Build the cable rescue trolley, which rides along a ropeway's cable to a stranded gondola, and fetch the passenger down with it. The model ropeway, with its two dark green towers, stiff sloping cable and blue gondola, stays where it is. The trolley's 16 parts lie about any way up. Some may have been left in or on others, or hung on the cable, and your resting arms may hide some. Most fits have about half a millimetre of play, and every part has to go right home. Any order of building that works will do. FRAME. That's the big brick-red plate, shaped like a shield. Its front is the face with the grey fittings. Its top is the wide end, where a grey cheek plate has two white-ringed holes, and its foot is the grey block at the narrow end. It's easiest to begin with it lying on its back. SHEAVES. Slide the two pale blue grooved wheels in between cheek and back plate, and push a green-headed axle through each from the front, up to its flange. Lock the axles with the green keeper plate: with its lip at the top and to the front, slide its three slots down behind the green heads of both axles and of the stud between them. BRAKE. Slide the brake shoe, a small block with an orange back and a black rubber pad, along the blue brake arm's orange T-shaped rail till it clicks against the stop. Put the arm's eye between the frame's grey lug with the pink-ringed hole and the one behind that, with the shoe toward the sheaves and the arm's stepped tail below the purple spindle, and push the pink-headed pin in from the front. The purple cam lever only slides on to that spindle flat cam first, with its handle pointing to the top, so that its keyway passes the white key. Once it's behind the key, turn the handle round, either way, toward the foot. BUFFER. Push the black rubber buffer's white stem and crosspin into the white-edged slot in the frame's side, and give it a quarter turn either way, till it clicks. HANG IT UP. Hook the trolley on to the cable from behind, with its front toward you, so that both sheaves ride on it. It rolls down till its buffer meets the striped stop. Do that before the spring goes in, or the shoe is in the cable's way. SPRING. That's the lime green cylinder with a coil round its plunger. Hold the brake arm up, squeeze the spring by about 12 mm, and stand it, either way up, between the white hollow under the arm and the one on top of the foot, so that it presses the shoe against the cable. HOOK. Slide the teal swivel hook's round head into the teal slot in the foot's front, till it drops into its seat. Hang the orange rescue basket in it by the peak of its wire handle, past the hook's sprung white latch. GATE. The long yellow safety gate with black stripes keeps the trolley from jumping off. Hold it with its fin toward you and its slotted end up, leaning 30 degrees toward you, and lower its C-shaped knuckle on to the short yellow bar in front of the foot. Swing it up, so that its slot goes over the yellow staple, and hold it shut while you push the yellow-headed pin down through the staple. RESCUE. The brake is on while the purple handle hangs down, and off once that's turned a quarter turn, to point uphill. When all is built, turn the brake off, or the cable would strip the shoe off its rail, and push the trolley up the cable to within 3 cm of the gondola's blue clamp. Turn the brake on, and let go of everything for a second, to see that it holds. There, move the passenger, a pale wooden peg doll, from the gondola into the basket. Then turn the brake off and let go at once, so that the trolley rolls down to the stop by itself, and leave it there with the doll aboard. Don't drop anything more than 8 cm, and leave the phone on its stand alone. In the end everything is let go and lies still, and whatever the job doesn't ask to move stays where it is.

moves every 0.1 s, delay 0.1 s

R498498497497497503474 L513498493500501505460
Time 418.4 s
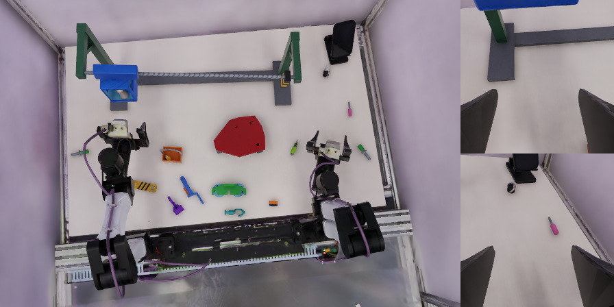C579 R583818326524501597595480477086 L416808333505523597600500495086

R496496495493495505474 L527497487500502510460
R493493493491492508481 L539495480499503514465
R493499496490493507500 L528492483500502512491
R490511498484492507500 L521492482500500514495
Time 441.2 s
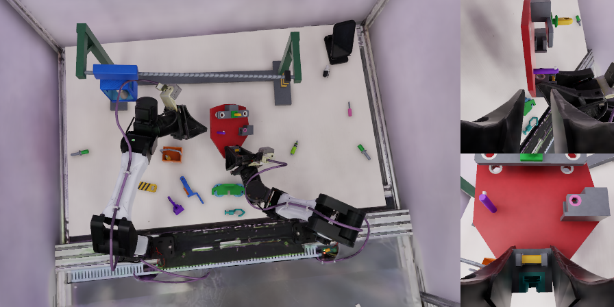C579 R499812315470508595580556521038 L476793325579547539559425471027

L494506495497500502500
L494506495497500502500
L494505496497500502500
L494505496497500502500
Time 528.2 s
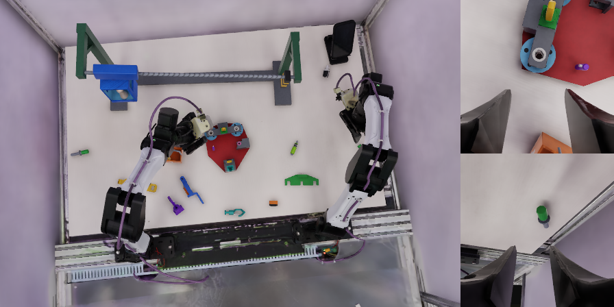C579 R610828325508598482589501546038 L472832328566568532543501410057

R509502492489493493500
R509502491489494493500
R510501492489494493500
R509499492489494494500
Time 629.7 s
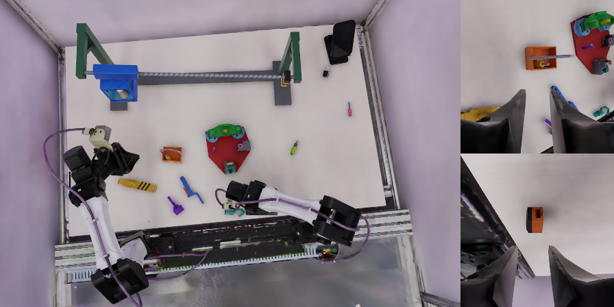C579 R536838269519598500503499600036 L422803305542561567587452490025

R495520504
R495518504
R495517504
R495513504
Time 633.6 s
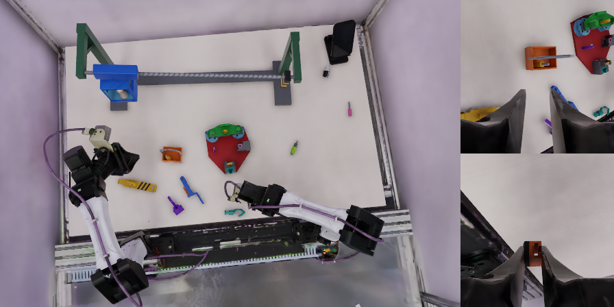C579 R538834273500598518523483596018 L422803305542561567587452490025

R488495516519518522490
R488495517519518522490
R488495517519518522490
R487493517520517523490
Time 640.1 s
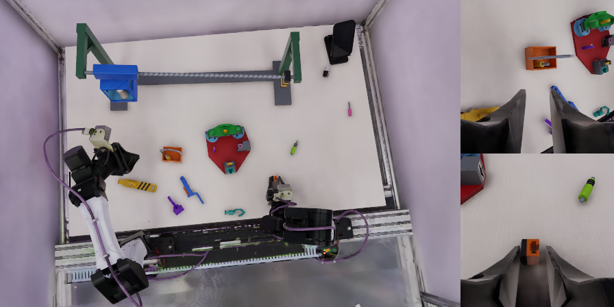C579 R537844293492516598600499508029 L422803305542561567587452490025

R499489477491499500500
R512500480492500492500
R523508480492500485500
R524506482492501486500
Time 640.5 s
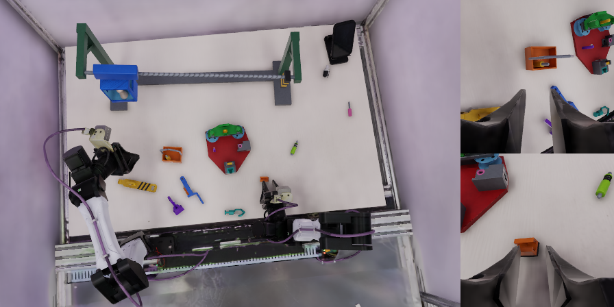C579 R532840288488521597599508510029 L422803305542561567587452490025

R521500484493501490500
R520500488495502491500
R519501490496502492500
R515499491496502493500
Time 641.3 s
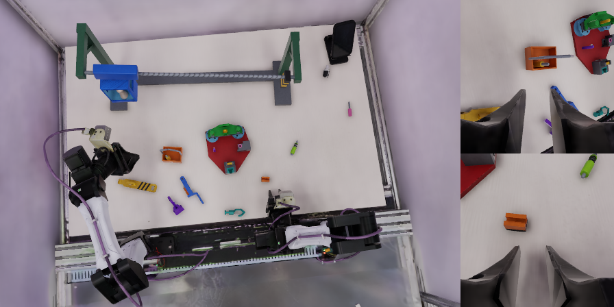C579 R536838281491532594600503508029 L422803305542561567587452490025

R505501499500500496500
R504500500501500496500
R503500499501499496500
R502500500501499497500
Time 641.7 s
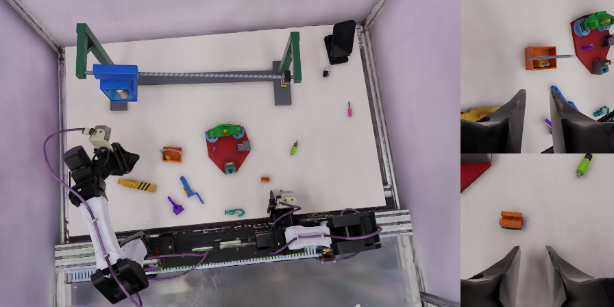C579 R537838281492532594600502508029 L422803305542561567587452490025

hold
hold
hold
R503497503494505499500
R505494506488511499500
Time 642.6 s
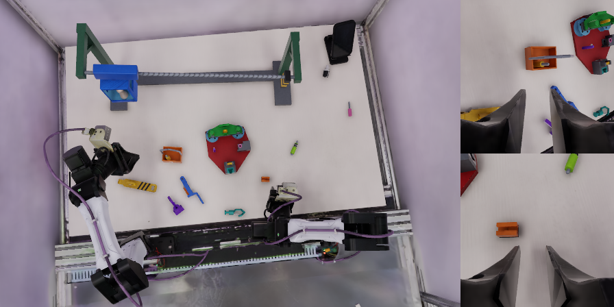C579 R538834284504546589600505492029 L422803305542561567587452490025

R514495503475509500500
R513494503475508502500
R511493502475505506500
R510492502475504509500
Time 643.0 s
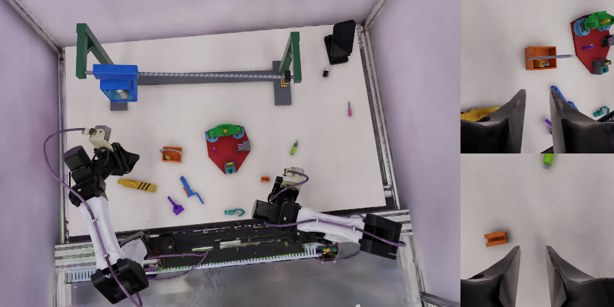C579 R543831287515564576597505476029 L422803305542561567587452490025

R508491502476501512500
R506489503477499515500
R504488503480496518500
R502486504483494521500
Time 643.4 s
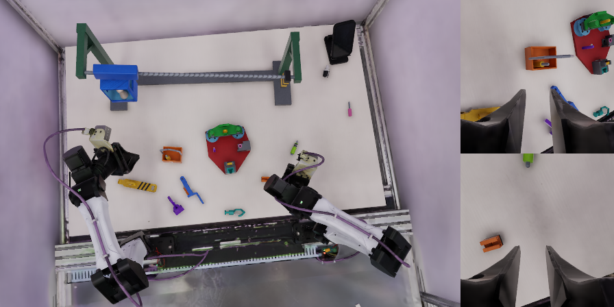C579 R549828290514580558593510464029 L422803305542561567587452490025

R499484505487491524500
R497482507491489527500
R494482507496487526500 L514504497501500501527
R491482508501485525500 L528508495501500503527
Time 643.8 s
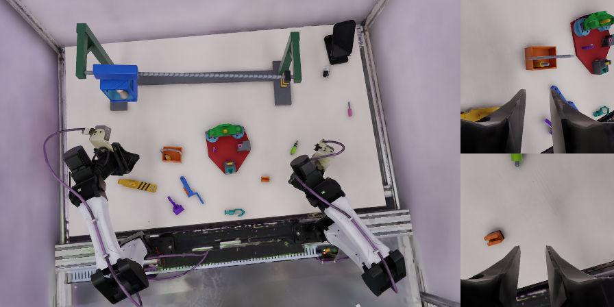C579 R555825292497590544587524457029 L423803305542561567587452490032

R488481510505485523500 L540511493502499505519
R486483510507486518500 L529505496503497505500
R489483512510488517500 L524503500504494506500
R491482513512488517500 L523506502503492506500
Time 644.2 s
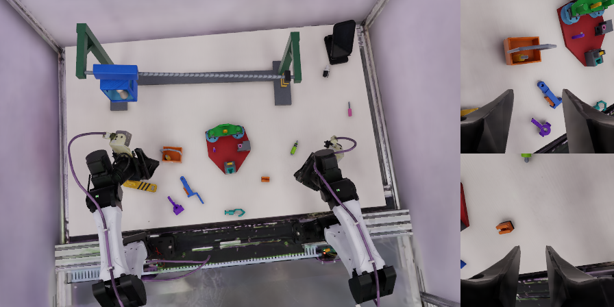C579 R555822292481588543585537462029 L435807301544562565587454485052

R495481516514489518500 L532511500503493507500
R495485514513490514500 L522507501503493506500
R493487512514488513500 L519505504504491506500
R494487511516488512500 L520505506505489506500
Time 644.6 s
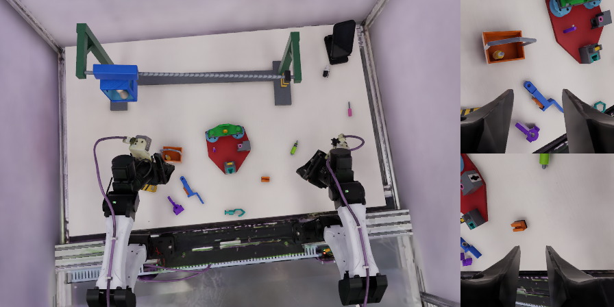C579 R556817295467581548580551469029 L447810299540564565590459485052

R497486513518489513500 L530509502505490507500
R497488512516490511500 L521505503505491505500
R495486512518489510500 L517502507506489505500
R495485512520488509500 L519502509506488505500
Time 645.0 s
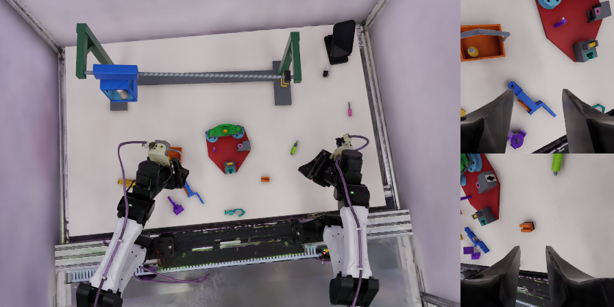C579 R558816296460575553576559474029 L457814296538566564592463484052

R498484513522489509500 L530506505506489506500
R498486512519491507500 L522507505504491505500
R497485512520490506500 L518508507505489505500
R497485512522489505500 L520506508506488505500
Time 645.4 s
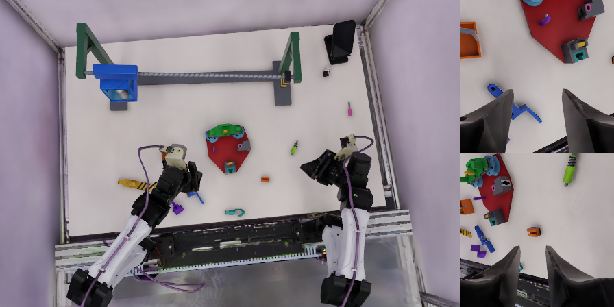C579 R559813298453566559573566484029 L468816294534567566593468484052

R499484512524489505500 L531507505507489506500
R500486511521491504500 L524504505506491504500
R499485510522491503500 L523498510508489503500
R499484510523490502500 L528491512509489502500
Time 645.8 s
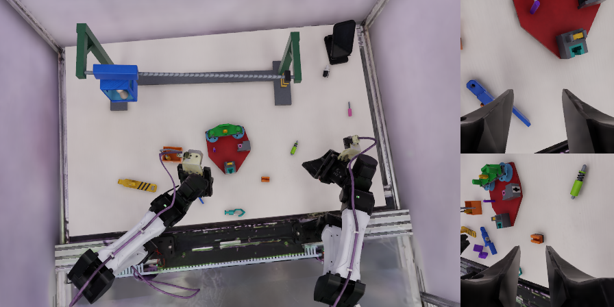C579 R560811300449556565571570495029 L476823291527571565596476486052

R501483511525491502500 L538492511510490502500
R500485510522491501500 L531492509509492501500
R499485509522491500500 L527494509509491501500
R499484509524491499500 L529494509509490502500
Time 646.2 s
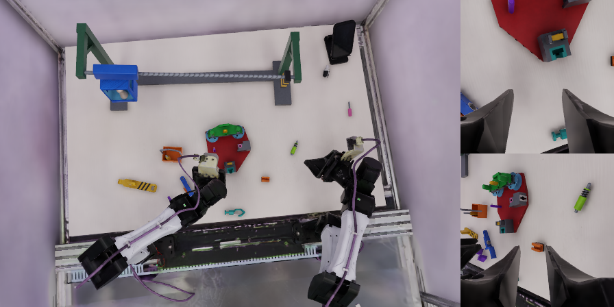C579 R561809302446546570570571506029 L486825290523570567597481487052

R501483509526491498500 L540495507509491503500
R501485507522492498500 L530495506508493502500
R501484507522492497500 L526497506507492503500
R501484507523491496500 L525498505507491504500
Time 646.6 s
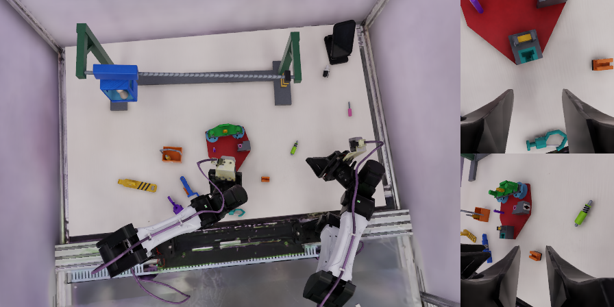C579 R562807304444537574570569518029 L498827289520569569598484488052

R502484507525491495500 L535499504508492506500
R501486506521492495500 L525501502507493506500
R501485505522492493500 L521502501506493507500
R501484505523492492500 L521501502507492507500
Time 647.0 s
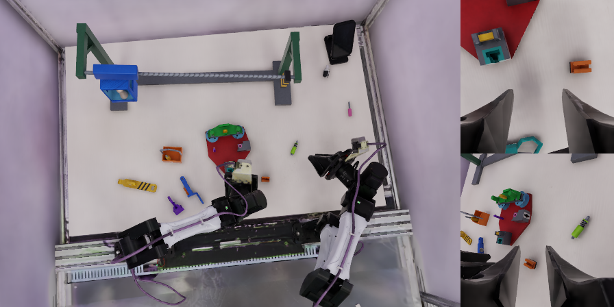C579 R564805306443528577571565528029 L510830287517568571599487489052

R502485505524493491500 L531501502507493507500
R501487504521494493500 L522501500507494507500
R501487504520494492500 L515502500506494508500
R501487503519494492500 L510499503507494508500
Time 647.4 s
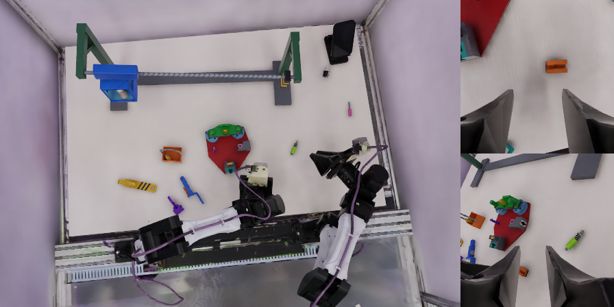C579 R565803308443520579573556539029 L521833286512568572599491492052

R501488503517494492500 L514497504507494507500
R500490502516494493500 L513499502507495507500
R500491501515494493500 L507499502507495507500
R500493500513495494500 L503498503507496507500
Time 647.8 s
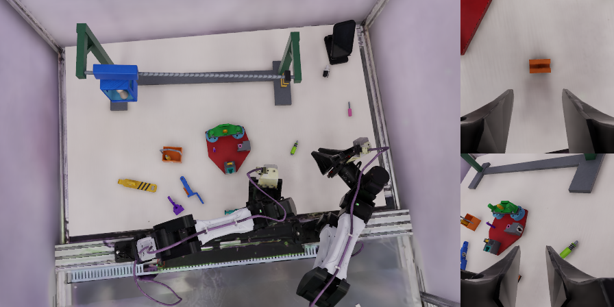C579 R565801309442516580575550544029 L527834285509568573600494493052

R500494500512495494500 L501496504507496506500
R499495499511495495500 L499495504507496505500
R500495500513495493500 L497494505507496504500
R502493501516495491500 L495493505507497504500
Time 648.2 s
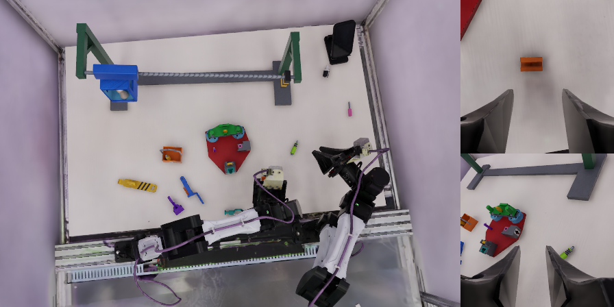C579 R566799310442513580575545547029 L530835284507568573600496494052

R503491502518495489500 L494493506506497504500
R502491502517495489500 L495493506506497504500
R500494501514495491500 L495493506506497504500
R499496499510496494500 L496494506506498503500
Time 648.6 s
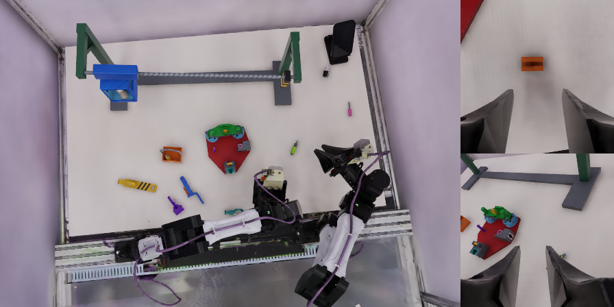C579 R567797311442508581578535553029 L530835285505567574600497495052

R499499498508496495500 L495496504505498503500
R498499498507496496500 L496497503504499502500
R498500498506496496500 L498499502
R499500498505497497500
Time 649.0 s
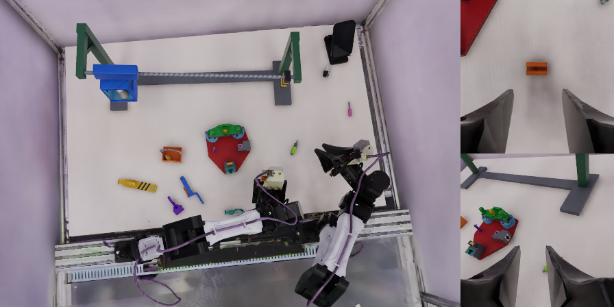C579 R567797311441506580577532555029 L529834286503564577600500497052

R500498499504498498500
R500498500503499498500
hold
hold
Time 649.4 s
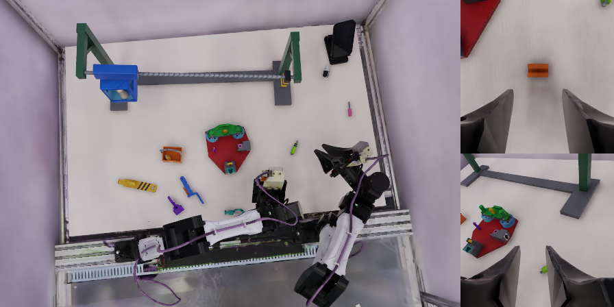C579 R567797310439505579577527558029 L528834286502563577600500497052

hold
hold
L501509506499500499492
L500516511499500499492
L500522515499500499494
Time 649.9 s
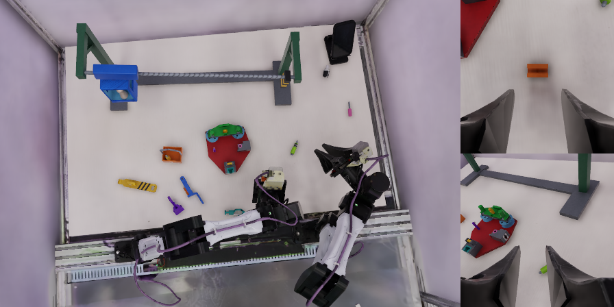C579 R567797310439504579577527558029 L529834286503563578600499497044

L498523514
L496522515
L497518513
L498516510
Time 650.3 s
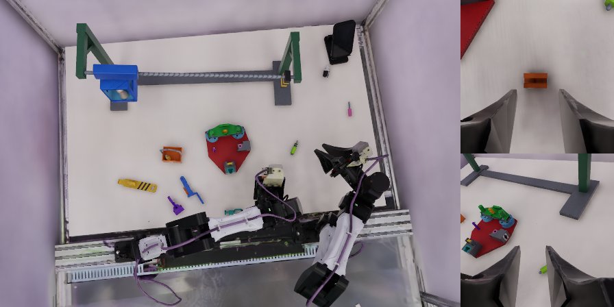C579 R567797310439504579577527558029 L529839290502562578600500497044

L498515508
L498515507497502500500
L498515508497502501500
L497516508497502501500
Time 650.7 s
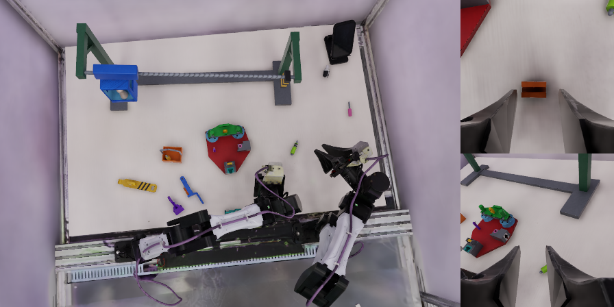C579 R567797310439505579577527558029 L530841292503562578600499497044

L497514506497501501500
L497511504497501500500
L497509502497501500500
L497507501
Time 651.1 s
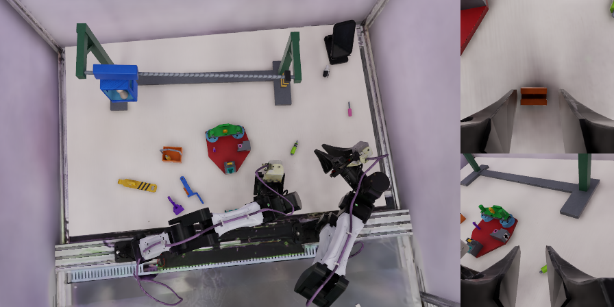C579 R567797310439505579577528558029 L530843293503562578600499497044

L496508501
L496508501497501501500
L496506501
L498503501
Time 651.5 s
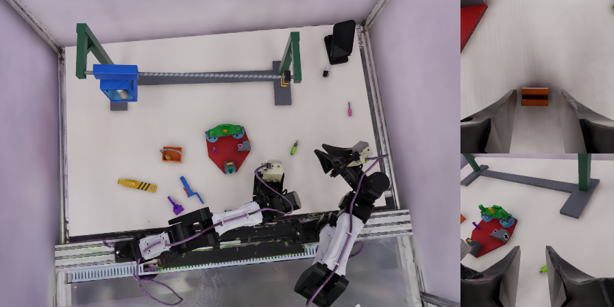C579 R567797310439505579577528558029 L529844294503563577600500497044

L499502500
hold
hold
hold
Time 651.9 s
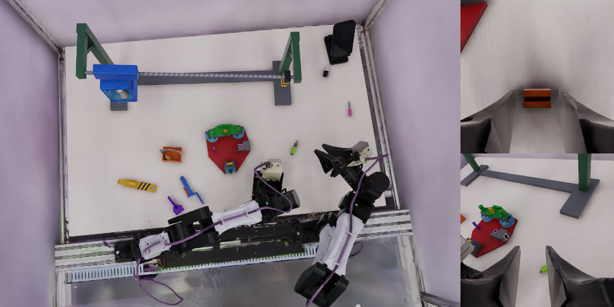C579 R567797310439505579577528558029 L529845294503564577600500496044

hold
L500499500501500500460
L500499500501500500460
L500499500501500500469
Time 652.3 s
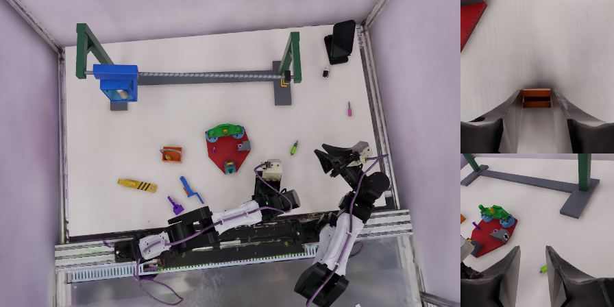C579 R567797310439505579577528558029 L529845294503564577600500496027

L500499500500500500473
L500499500500500500473
L500499500501500500473
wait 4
L499484501500500499490
L498469501
L498457501
L493449502495502495490
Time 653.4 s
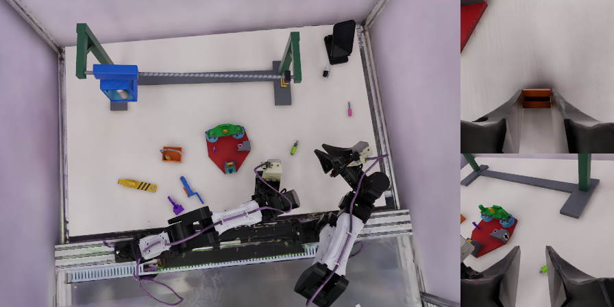C579 R567797310439505579577528558029 L528844293502565576600502496028

L493442506492504489490
L488445508487507484490
L483456508483509482490
L483468505481511482490
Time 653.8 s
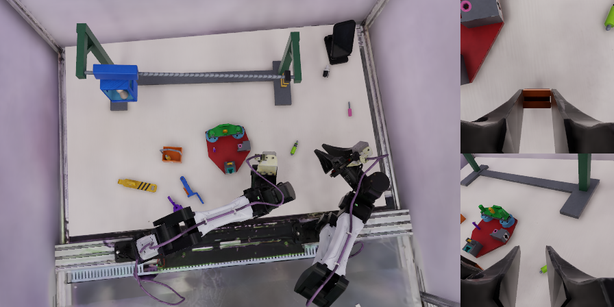C579 R567797310439505579577528558029 L524832296509569572600493495028

L489474502480513481490
L493474499480515480490
L495471498480516478490
L496467498481516477490
